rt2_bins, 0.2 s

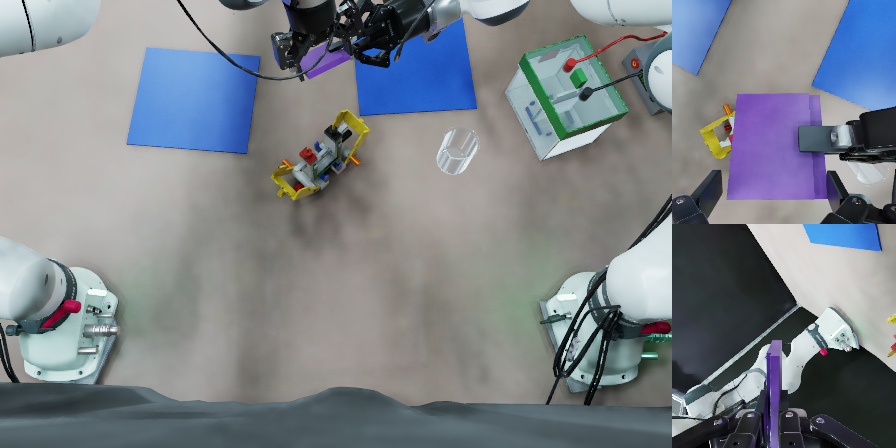R 405 -2 294, -46 89 -8, -53 -34 -77, 12. L 367 19 313, -9 -15 -98, 45 -89 9, 88. Camera -172 1 1146, 29 0 -96, 1 -100 1

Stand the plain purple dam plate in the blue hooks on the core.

0 128 128 128 128 128 128 254 128 128 128 128 128 128 0
